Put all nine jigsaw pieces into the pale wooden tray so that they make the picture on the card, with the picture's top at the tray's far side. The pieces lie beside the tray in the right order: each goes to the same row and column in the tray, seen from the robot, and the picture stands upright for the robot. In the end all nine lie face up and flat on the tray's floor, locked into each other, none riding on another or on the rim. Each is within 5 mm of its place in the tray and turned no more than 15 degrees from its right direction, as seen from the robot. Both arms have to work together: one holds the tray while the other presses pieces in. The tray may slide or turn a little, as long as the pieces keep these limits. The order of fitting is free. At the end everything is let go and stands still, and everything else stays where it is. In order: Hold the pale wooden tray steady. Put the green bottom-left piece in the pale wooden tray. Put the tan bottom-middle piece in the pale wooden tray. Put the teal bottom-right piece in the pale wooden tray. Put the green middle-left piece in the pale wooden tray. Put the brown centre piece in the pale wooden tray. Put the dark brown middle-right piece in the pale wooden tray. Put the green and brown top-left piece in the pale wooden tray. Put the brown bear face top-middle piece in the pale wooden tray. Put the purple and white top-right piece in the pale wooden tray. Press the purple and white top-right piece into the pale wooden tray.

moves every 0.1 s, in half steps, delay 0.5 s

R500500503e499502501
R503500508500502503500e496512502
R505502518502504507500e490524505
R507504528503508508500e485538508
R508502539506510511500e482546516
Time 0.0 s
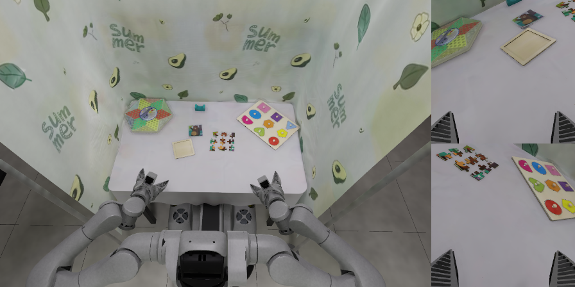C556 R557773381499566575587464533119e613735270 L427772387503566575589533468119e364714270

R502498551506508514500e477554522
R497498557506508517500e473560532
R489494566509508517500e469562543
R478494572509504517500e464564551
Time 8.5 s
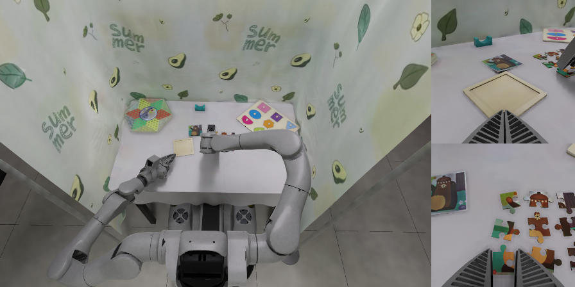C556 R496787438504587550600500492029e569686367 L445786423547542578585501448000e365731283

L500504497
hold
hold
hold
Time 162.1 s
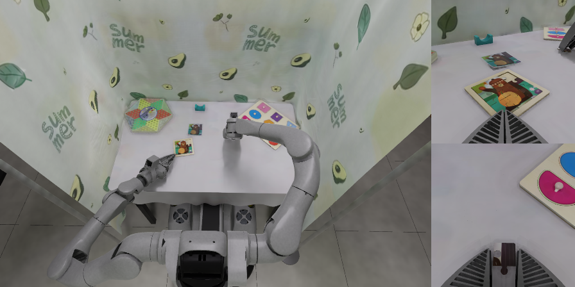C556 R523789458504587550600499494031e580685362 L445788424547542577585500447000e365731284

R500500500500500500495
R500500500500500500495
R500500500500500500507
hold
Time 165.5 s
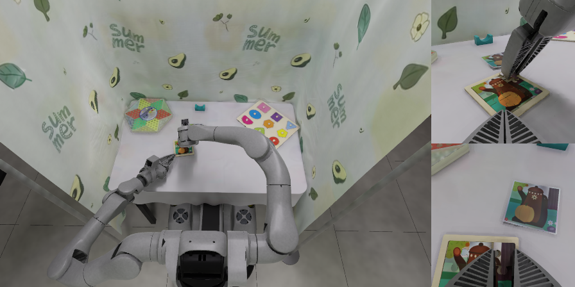C556 R463788446492587549598499518021e544691370 L445788424547542577585500447000e365731284

R494498500
R496498502
hold
hold
hold
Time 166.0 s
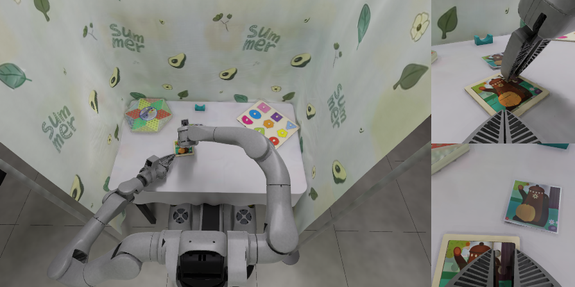C556 R462788446492587549598499518021e544692370 L445788424547542577585500447000e365731284

hold
hold
R499500499
hold
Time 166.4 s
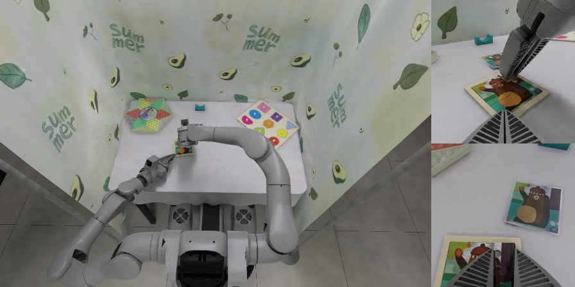C556 R462788446492587549598499518021e544692370 L445788424547542577585500447000e365731284

hold
hold
hold
hold
hold
hold
hold
R499500499
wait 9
R500500500500500500514
R500500500500500500508
hold
hold
R500496500
R500494500
R500494500
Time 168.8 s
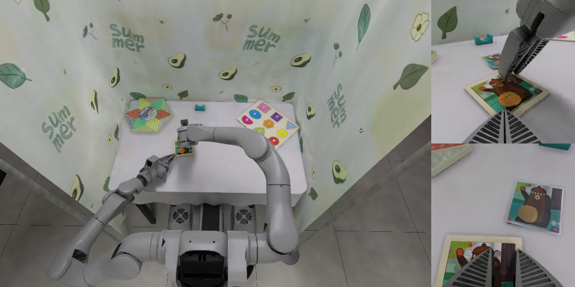C556 R462788446492587549598499518028e544692370 L445788424547542577585500447000e365731284

R500496500
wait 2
R501498499500500500482
R501500499500500500482
R501504501500500500493
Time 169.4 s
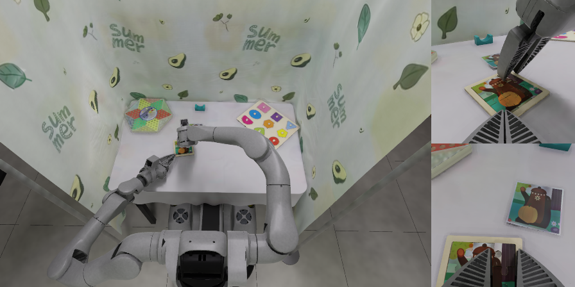C556 R462787446492587549598499518030e544691370 L445788424547542577585500447000e365731284

R501506501
R501508501
R501510501
R501508501
R503506503
R503506503
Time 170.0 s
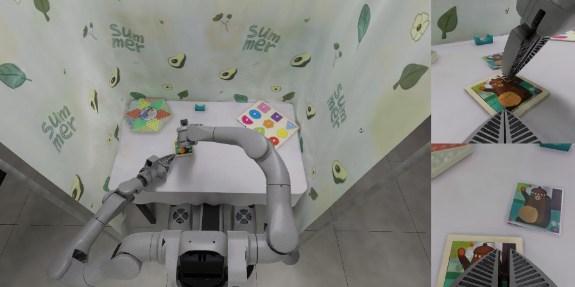C556 R461787446492587549598499518010e544691370 L445788424547542577585500447000e365731284

R503506503
R503506503
R503504503
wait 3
R500498500
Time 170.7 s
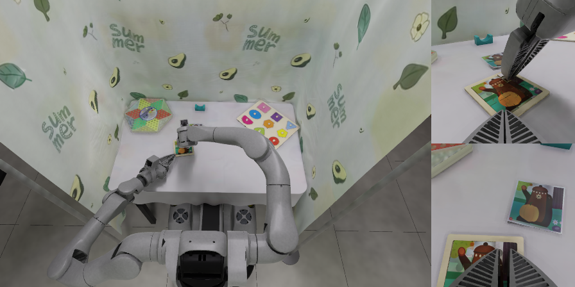C556 R461788446491587549598500518010e544692370 L445788424547542577585500447000e365731284

R500494500
R500490500
R500486500
R505476488
R512466475
R526460453499502501500
R539462436
R543464429500504503500
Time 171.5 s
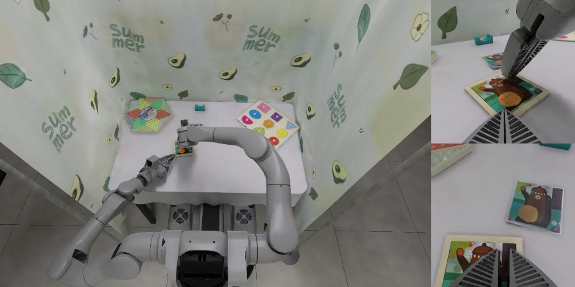C556 R462788446492587549598499518010e544691370 L445788424547542577585500447000e365731284

R543464429
R533470443
R524474459500502500500e522456482
R510482480e505466488
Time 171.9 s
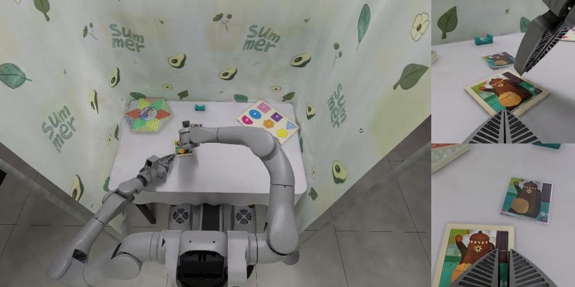C556 R466783439492587549598498518010e550686369 L445788424547542577585500447000e365731284

R504488498
hold
hold
hold
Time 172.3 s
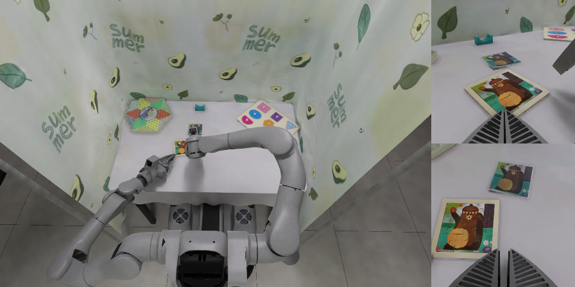C556 R474779426493587549599499516010e560679367 L445788424547542577585500447000e365731284

hold
hold
hold
hold
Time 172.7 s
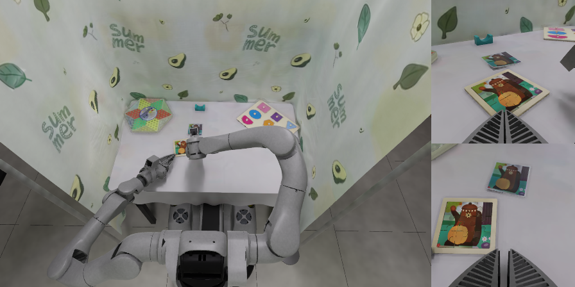C556 R475777425493587549599499516010e560675366 L445788424547542577585500447000e365731284

R499500499500500500540 L500498500
R499500499500500500540 L500496500
R500500500500500500540 L500490500
R500500500500500500524 L500486500
R500500500500500500513e496488496 L501488501
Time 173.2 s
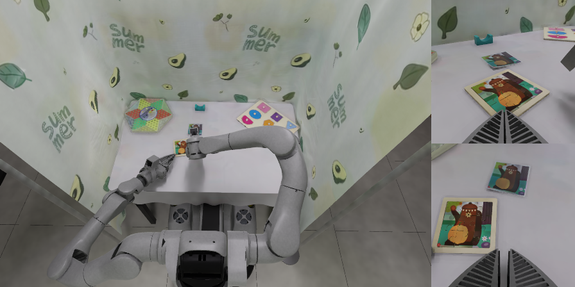C556 R475777425493587549599499516010e560675366 L445788424547542577585500447000e365731284

Re496488496 L503490503
R499496501 L503490503
L503490503
L503490503
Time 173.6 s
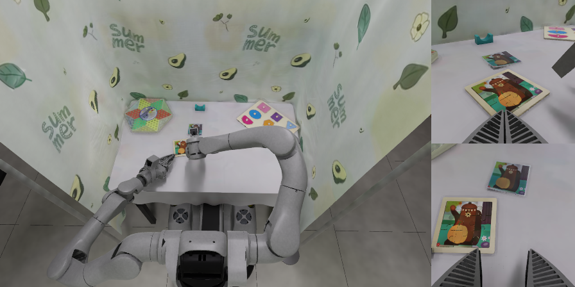C556 R475777425493587549599499516062e560675366 L444788424547543577585500448000e365731284

L501492501
L501494501
L501496501
hold
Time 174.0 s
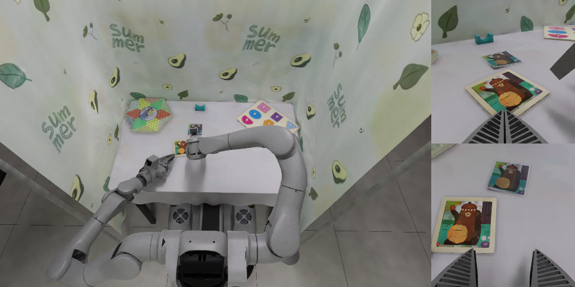C556 R475777425493587549599499516069e560674365 L444788423547543577585500448000e365731283

L488484481500500500540
L475470459500500500540
L476486443496500499540
L476494443494500500536
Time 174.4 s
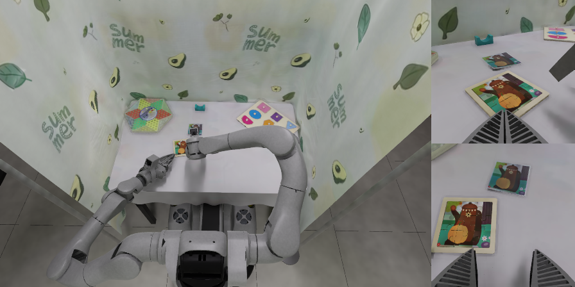C556 R475777425493587549599499516069e560674365 L444787424547543577585500448000e365731283

L484502464497500500525
L495512485497500500511
L498506496
hold
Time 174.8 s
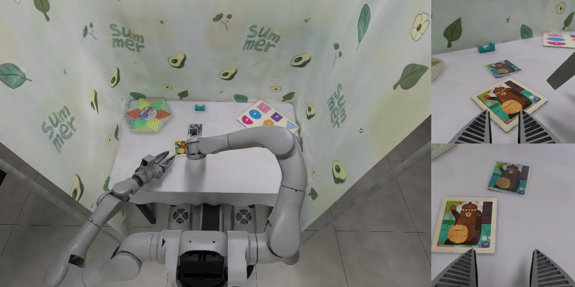C556 R475777425493587549599499516069e560674365 L441780420547541578585501448040e365729277

hold
hold
hold
hold
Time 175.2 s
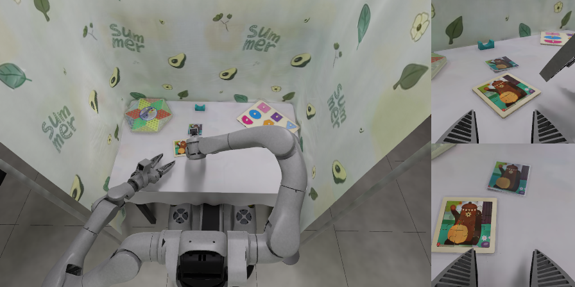C556 R475777425493587549599499516069e560674365 L439780414547542577585501448070e366728270

hold
hold
hold
hold
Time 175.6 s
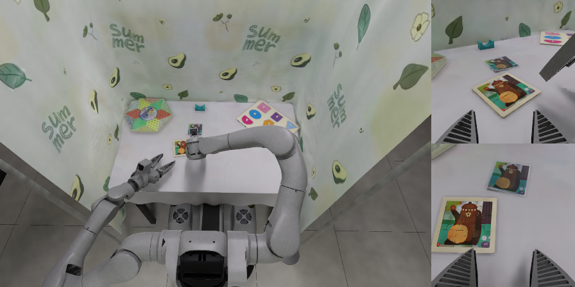C556 R475777425493587549599499516069e560674365 L439780414547542577585501448070e366728270

hold
hold
hold
hold
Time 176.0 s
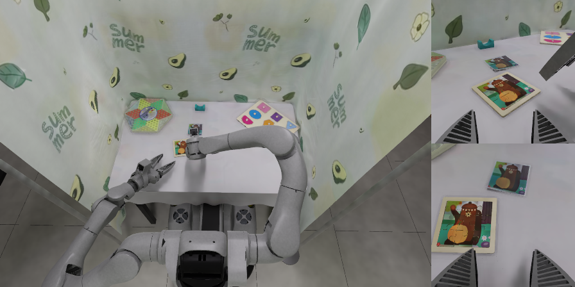C556 R475777425493587549599499516069e560674365 L439780414547543577585500448070e366728270

done
